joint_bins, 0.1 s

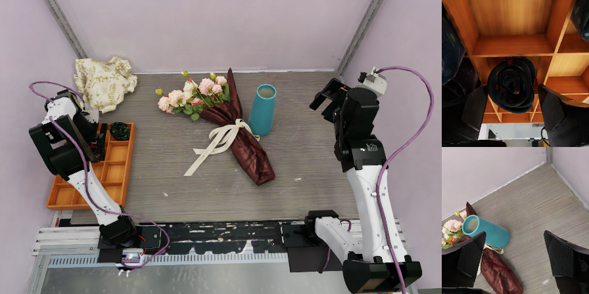R joints 0 51 62 -27 14 24, 309 -325 342, 93 -22 -28, -31 -90 -32, 86. L joints 26 119 90 -62 0 26, 313 484 52, 0 0 -100, 1 -100 0, 69. Camera -184 -7 953, 49 0 -87, -1 -100 -1

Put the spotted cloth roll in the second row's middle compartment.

128 128 128 128 128 128 255 128 128 128 128 128 128 203
